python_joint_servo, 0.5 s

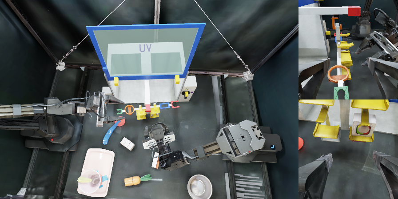R joints 20 26 14 111 -77 -55, 41 -19 114, 86 27 -43, 32 -95 4, 61. L joints 24 -30 66 40 -30 -32, 77 128 225, 8 -98 -20, -100 -8 -1, 61. Camera -192 -4 1000, 39 2 -92, 6 -100 1
right.servo_j([0.349, 0.455, 0.237, 1.946, -1.338, -0.953])
right.gripper.move(0.061)
left.servo_j([0.420, -0.518, 1.155, 0.700, -0.525, -0.553])
left.gripper.move(0.061)

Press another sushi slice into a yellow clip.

right.servo_j([0.445, 0.475, 0.305, 1.805, -1.221, -0.870])
right.gripper.move(0.062)
left.servo_j([0.179, -0.669, 1.234, 0.636, -0.334, -0.536])
left.gripper.move(0.062)
